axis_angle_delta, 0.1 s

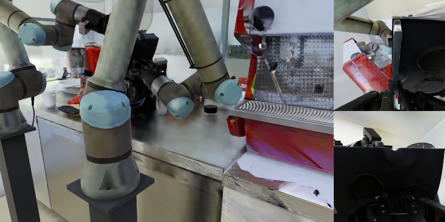R 338 -112 299, 25 86 44, 95 -31 8, 23. L 315 -104 391, 37 -86 -35, 24 46 -86, 9. Camera -353 -775 370, 77 57 -28, 60 -80 0

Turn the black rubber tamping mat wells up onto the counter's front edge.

right rotation: 0.43 -0.81 0.41 0.1; gripper: 0.0
left position: 0.1 0.0 0.0; rotation: -0.06 -0.33 0.94 0.1; gripper: 3.1
